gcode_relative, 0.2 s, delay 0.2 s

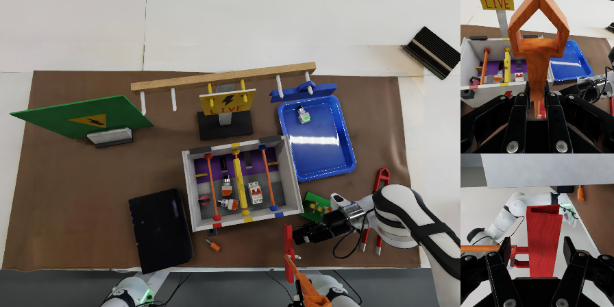R 284 -203 167, -34 94 -7, 0 -8 -100, 65. L 236 -152 379, 81 -3 -58, 2 -100 8, 20. Camera 454 18 866, 15 -2 -99, 0 -100 2

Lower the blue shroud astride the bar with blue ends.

T1 G91 G1 X4.2 Y-12.1 Z1.5 A0.0 B0.0 C0.0 S65.7
T2 G91 G1 X0.0 Y0.0 Z0.0 A0.0 B0.0 C0.0 S0.3
